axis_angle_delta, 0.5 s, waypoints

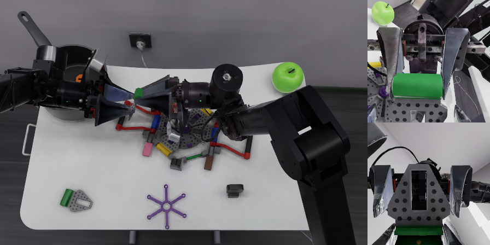R 390 67 174, -4 100 4, -80 -6 59, 40. L 382 92 161, -5 -98 -17, -80 -7 60, 65. Camera 19 -13 841, 42 -2 -91, 0 -100 2

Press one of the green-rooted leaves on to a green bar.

right position: 0.0 0.0 0.0; rotation: 0.41 -0.49 -0.77 0.7; gripper: 0.0
left position: 0.0 -0.2 0.2; rotation: -0.76 -0.53 -0.38 1.3; gripper: 1.1
